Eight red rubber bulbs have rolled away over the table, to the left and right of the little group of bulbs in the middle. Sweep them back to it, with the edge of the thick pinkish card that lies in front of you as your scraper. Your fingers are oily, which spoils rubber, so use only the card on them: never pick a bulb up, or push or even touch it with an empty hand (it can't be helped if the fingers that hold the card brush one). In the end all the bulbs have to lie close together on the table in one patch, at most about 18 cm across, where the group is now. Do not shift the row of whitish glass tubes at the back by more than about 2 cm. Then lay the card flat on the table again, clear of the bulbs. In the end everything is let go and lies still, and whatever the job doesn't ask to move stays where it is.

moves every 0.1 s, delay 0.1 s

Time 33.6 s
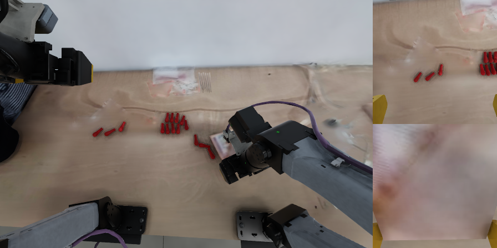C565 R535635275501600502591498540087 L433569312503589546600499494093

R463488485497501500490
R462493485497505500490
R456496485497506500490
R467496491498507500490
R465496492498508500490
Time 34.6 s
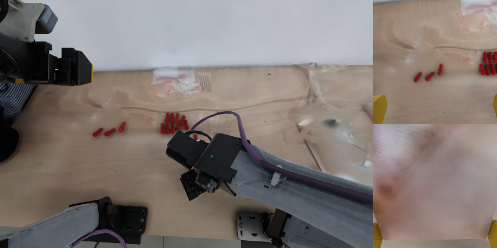C565 R509632265503600500592498540087 L433569312503589546600499494093

R449497490500505502490
R459498492500504502490
R463504494500505502490
R468509494500505501490
R466511494500503502490
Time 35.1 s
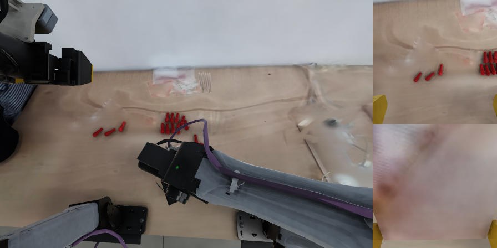C565 R496632261504600500594497535087 L433569312503589546600499494093

R468510495500502502490
R474510498501502503490
R479510499501501503490
R484511499
R487512499
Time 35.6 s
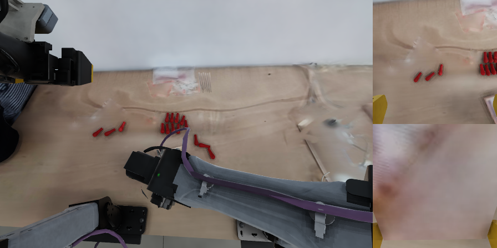C565 R491636260503600500594498533087 L433569312503589546600499494093

R490513498
R493515497
R495517496
R496516496
R495513496
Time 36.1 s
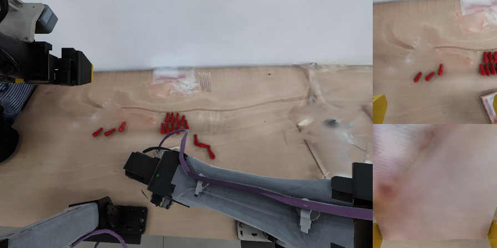C565 R489638261501600501595499532087 L433569312503589546600499494093

R495510496
R495508496
R496508496
R497508496
R497507497
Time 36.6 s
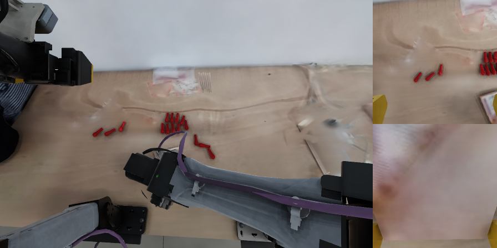C565 R488640260501600501595499533087 L433569312503589546600499494093

R498503498
hold
hold
hold
hold
R500500500499500500514
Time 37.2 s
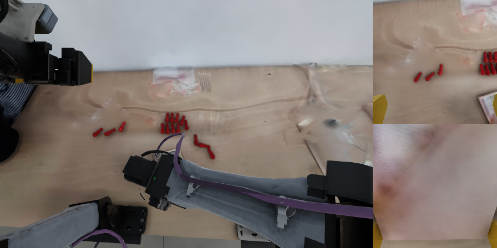C565 R488641260501600501594498533087 L433569312503589546600499494093

R500500500499500500506
R500500500500500500506
hold
hold
hold
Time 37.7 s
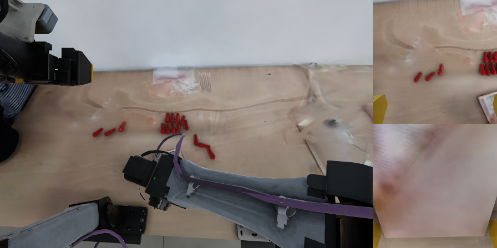C565 R488641260501600501594498533092 L433569312503589546600499494093

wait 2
R500487500 L509508492498498500500
R500473500 L518517484496497500500
R507464503500501500500 L526524476495495500500
R516459505501503501500 L525523473496492501500
R525458506501504500500 L522520475497489502500
R523468505501503499500 L511513485499489502500
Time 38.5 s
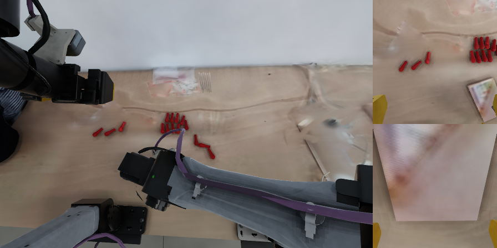C565 R488634260500600501595500532092 L443577304505592539600497493093

R531476509502504498500 L510515486499489502500
R539481513503504498500 L512518484498489502500
R548481517504506499500 L519522478497489502500
R543486512503504498500 L513515483498490501500
R543488511503502497500 L511515483498488501500
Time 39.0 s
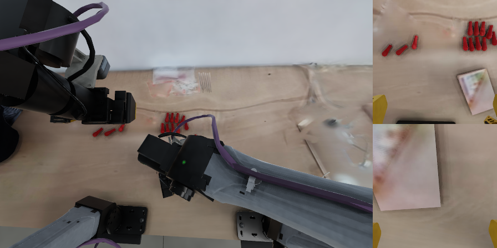C565 R498626265497600504597502523092 L453585296503594533600498498093

R545490511503502496500 L512518482498488501500
R552489514504504496500 L518523476497489502500
R543489510504502497500 L512518482498490502500
R542490508504501497500 L510517483498488501500
R544491508503501496500 L511518482498488501500
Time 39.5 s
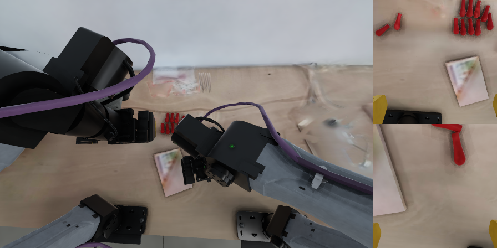C565 R511622271496600509599502515092 L461592288501596527600497505093

R551490511503503496500 L517523477497489502500
R542491507503502496500 L512517483498490501500
R541491505503501496500 L511517484499488501500
R543492504503500496500 L513520484498488501500
R550490506503502497500 L518525478496489502500
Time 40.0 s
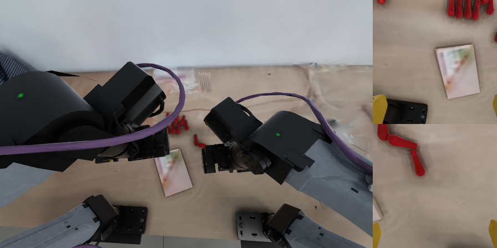C565 R524619277497599514600502507092 L469599280501598522599497512093

R540492502502501497500 L512521484497490502500
R538492500502499497500 L513522483497489502500
R539493499501499497500 L515523480496489501500
R546491501502502497500 L519527475495490501500
R534492498 L513522481495491501500
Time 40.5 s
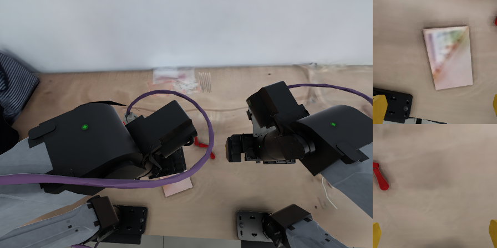C565 R541615282500598519600500497092 L477607272500598517598497519093

R531492497502498499500 L513522479495490500500
R533490499502498500500 L514524476494490500500
R541487501504501500500 L517529469493491501500
R529488500503498500500 L512524476493492501500
R525485502505497501500 L510525479494492500500
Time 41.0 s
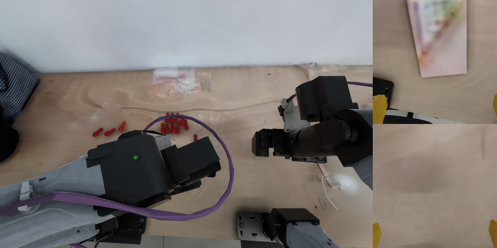C565 R558614283506598520599497487092 L485615263500599512597497525093

R523482504506496501500 L508525482494492500500
R527482504506499501500 L507528480494494501500
R522483505506498501500 L506525482494494501500
R515487504505496502500 L504520486495495501500
R511489504504496502500 L501518490495496501500
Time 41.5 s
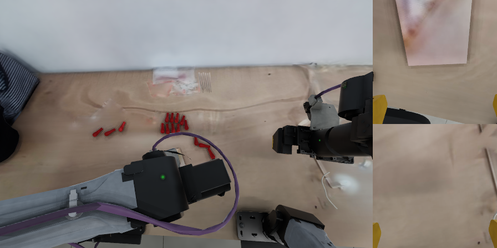C565 R569611283507597523598496483092 L489623257502600506595496531093

R509489505504496502500 L499517492496497502500
R508489505504497501500 L496517492496498503500
R507489505505497501500 L495515493496498503500
R506489504505498501500 L495515493496499503500
R506489505505498501500 L494515494497499504500
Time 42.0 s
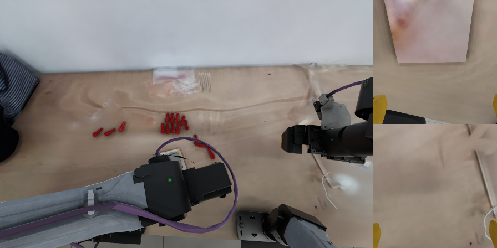C565 R574610283507597523598497482092 L491628256505600503594495534093

R507488506505498501500 L493515494497499504500
R505489506504498501500 L493513494497499504500
R503490505504497501500 L492510494497499504500
R500491505504497501500 L492507495498500504500
R499491504504497501500 L491506495498500505500
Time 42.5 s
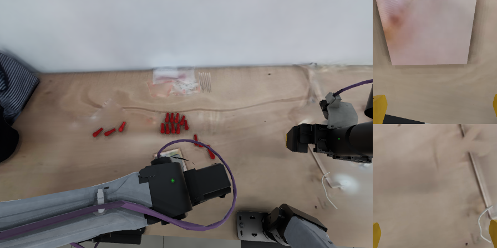C565 R576609283507597524598497482092 L492630256505600502594494534093

R499491504504498501500 L490506495498500505500
R499491504504498501500 L490507495498500505500
R499492504504498501500 L491506495498500505500
R498495502 L493504497498500504500
R498497500 L495501498
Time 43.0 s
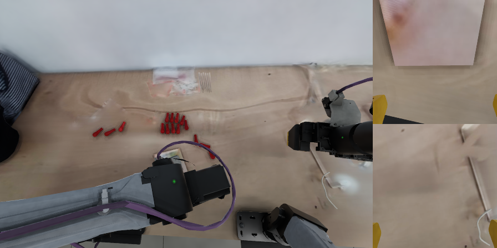C565 R576608285506596526599498483092 L491632255503600501594497534093

R499498500 L495500499
R500498499 L495500499
L496500499
L497500500
L498499500
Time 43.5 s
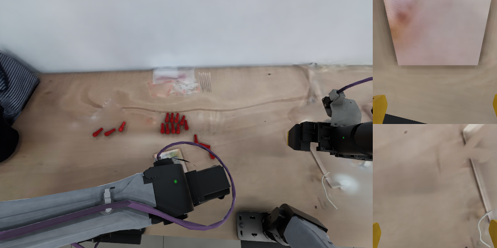C565 R576607285505596528599499484092 L490632254502600500594498534093

hold
hold
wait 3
L501507501
L502513502501500499500
L502517502
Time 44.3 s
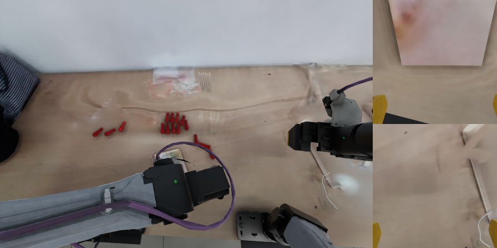C565 R576607285506596528599499484092 L489633254500600500594500534093

L506517503501500497500
L510514504502500496500
L511512504502500495500
L510509504502500495500
L509509503501500496500
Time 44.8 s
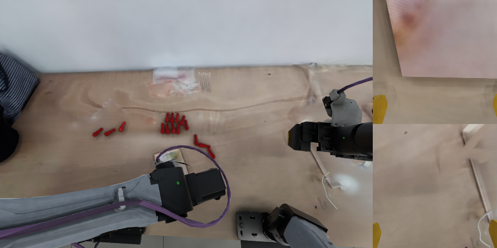C565 R576607285506596528599499484092 L488638254498600499594502534093

L509509503501500496500
L509511503501500496500
L508509503501500497500
L508505503501500497500
L508503503501500496500
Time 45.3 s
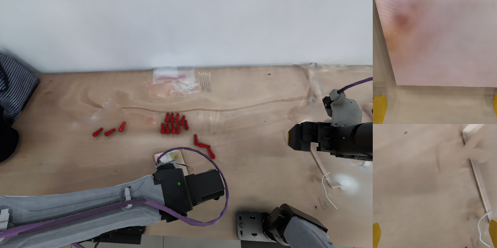C565 R576607285506596528599499484092 L488641254498600499594502534093

L508502503501500496500
L508502503501500496500
L507501503501500497500
L505501503
L503501502
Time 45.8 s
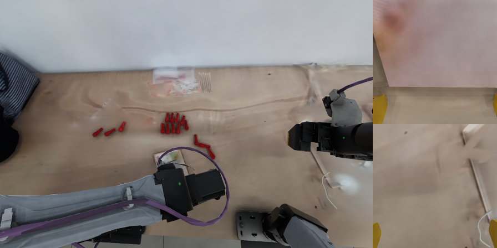C565 R576607285506596528599499484092 L490641254501600500594499534093

L502501501
hold
hold
hold
hold
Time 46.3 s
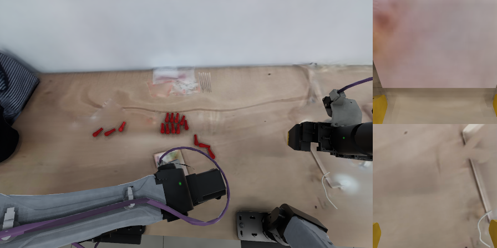C565 R576607285506596528599499484092 L490641254502600500594498534093

L496500508500501500500
L494500516500503500500
L492500521501503500500
L493499520501504500500
L495499514501505500500
L497499509501505500500
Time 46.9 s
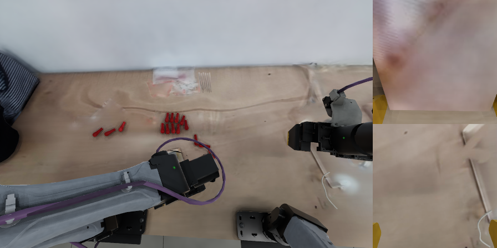C565 R576607285506596528599499484092 L488642261502600500593499536093

L499499504501504500478
L500499502501503500478
L500499501501502500484
L500499501501502500484
L500499501501502500484
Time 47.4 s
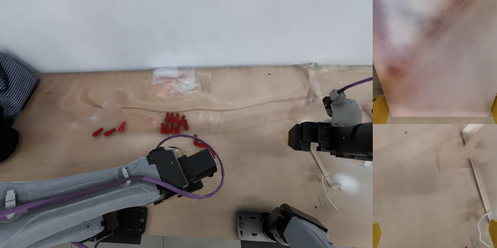C565 R576607285506596528599499484092 L487642262502600500594498533087

hold
hold
L499485501
L499470501
L489465511
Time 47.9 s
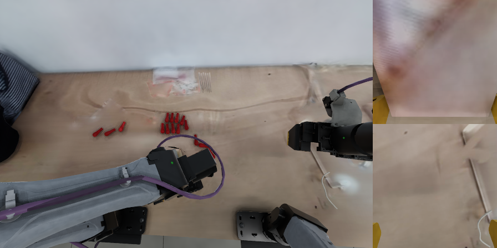C565 R576607285506596528599499484092 L487641262501600499595499532087

L481464522501501499490
L473472526
L468481525500504501490
L469486525500507501490
L469488528501508500490
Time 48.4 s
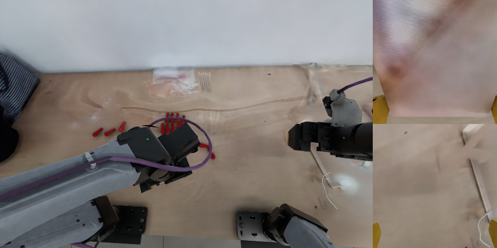C565 R576607285506596528599499484092 L478634271501600500594499535087

L478490520501508499490
L477490519501508499490
L475490521501508499490
L468490526501506499490
L478490520502507499490
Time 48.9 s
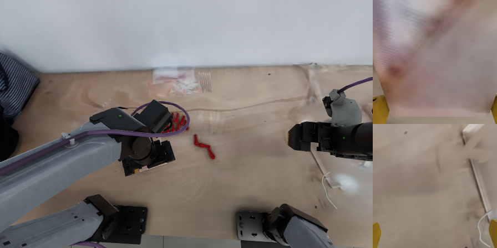C565 R576607285506596528599499484092 L466633280501600499595500532087

L477490517502508499490
L473490518502508499490
L465490521502507499490
L475490517502507499490
L475490513502508499490
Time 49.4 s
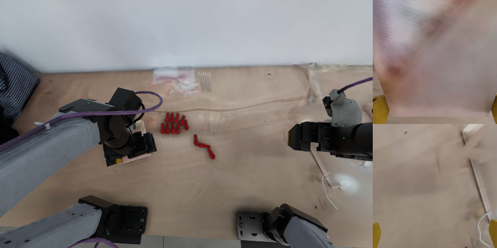C565 R576607285506596528599499484092 L453633287501600499595499531087

L470491511502508499490
L461492511501507500490
L471492509501506500490
L472492506501508500490
L468491504502508500490
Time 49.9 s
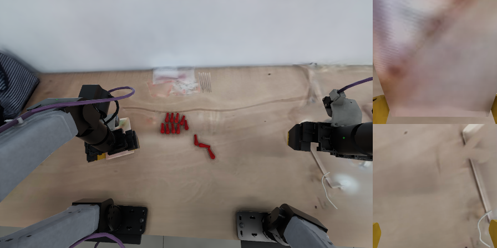C565 R576607285506596528599499484092 L440633289501600499596499527087

L459491503502507500490
L470491503502506500490
L471491502502508500490
L467491501502508500490
L458491498502507500490
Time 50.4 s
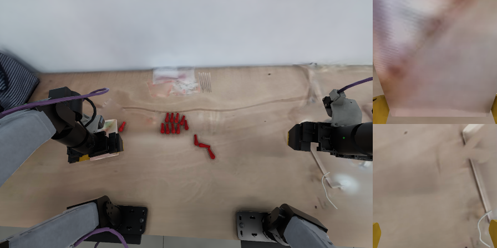C565 R576607285506596528599499484092 L425633287502600499597499524087

L468491500502506500490
L469491501502508501490
L466492500502508501490
L457492498502507501490
L466492501502506501490
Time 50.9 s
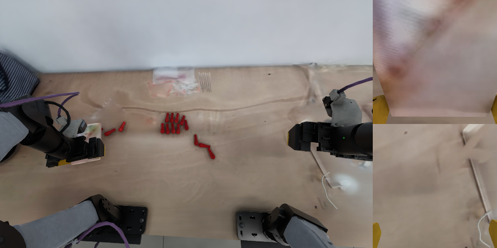C565 R576607285506596528599499484092 L413633284502600498598498521087

L470497503502507502490
L473501504503507502490
L471503504503505502490
L470502506504503503490
L477503510504503504490
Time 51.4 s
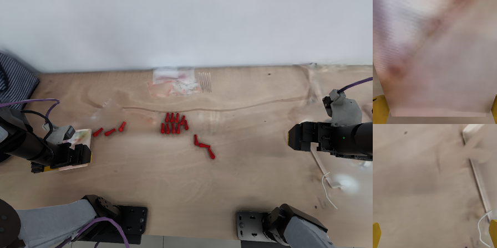C565 R576607285506596528599499484092 L403635280505600496598496518087

L482503512505503504490
L487504512504502504490
L489505510504501504490
L491505508503500503490
L494507505502500502490
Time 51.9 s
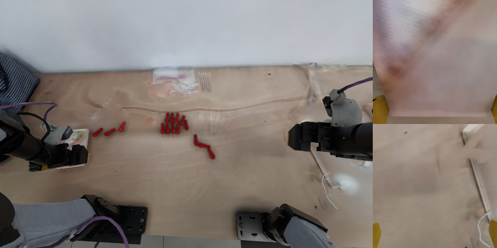C565 R576607285506596528599499484092 L399638282502600499599498515087

L496509504
L497508503
L496505503
L496502503
L496501503
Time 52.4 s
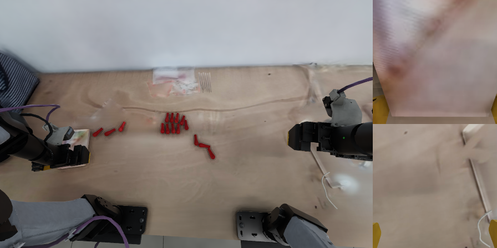C565 R576607285506596528599499484092 L399640282502600499599498514087

L497501502
L497501502
L498501501
hold
hold
